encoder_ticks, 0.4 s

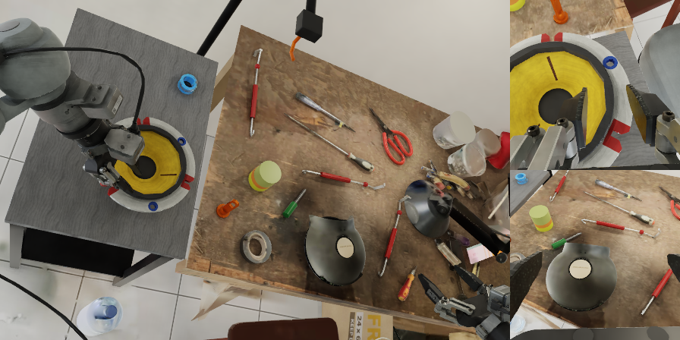R joints -129 52 108 120 49 -34 -54, 301 -458 275, 75 29 -59, 36 -93 -1, 100. L joints 22 -31 18 -104 -20 18 75, 372 118 134, -12 -63 -77, -98 19 -1, 33. Camera 82 235 926, 40 -37 -84, 11 -89 44
575,2641,3281,3414,2606,1658,1438,100,2297,1699,2248,870,1820,2250,2906,33

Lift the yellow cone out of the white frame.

575,2641,3281,3414,2606,1658,1438,100,2285,1697,2307,879,1814,2232,2865,32
